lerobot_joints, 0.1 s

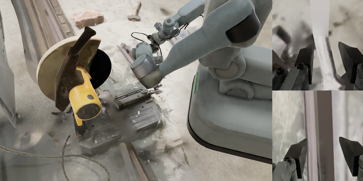R joints -64 37 -13 101 117 7 36, 389 -255 97, 49 12 -86, -65 -61 -45, 44. L joints 14 -77 69 -73 24 -17 71, 251 -26 58, -33 1 -95, -11 99 4, 32. Camera 148 873 1096, 17 -63 -76, -97 -26 0
{"right_j1.pos": -64.0, "right_j2.pos": 37.0, "right_j3.pos": -12.5, "right_j4.pos": 101.4, "right_j5.pos": 116.8, "right_j6.pos": 7.4, "right_j7.pos": 36.5, "right_grip.pos": 44, "left_j1.pos": 13.7, "left_j2.pos": -77.3, "left_j3.pos": 69.0, "left_j4.pos": -72.9, "left_j5.pos": 24.0, "left_j6.pos": -16.9, "left_j7.pos": 70.7, "left_grip.pos": 32}

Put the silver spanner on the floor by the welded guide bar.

{"right_j1.pos": -61.2, "right_j2.pos": 39.3, "right_j3.pos": -13.4, "right_j4.pos": 100.4, "right_j5.pos": 116.2, "right_j6.pos": 6.0, "right_j7.pos": 40.8, "right_grip.pos": 50, "left_j1.pos": 13.0, "left_j2.pos": -76.8, "left_j3.pos": 68.7, "left_j4.pos": -74.5, "left_j5.pos": 23.3, "left_j6.pos": -16.1, "left_j7.pos": 72.3, "left_grip.pos": 0}
